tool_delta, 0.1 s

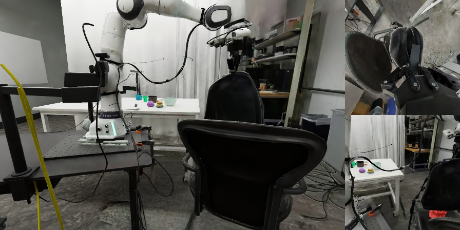R 325 -14 864, 13 97 18, 62 -22 75, 27. Camera 330, 0 24 97, 100 0 0

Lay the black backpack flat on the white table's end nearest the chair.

R492504473498498504473
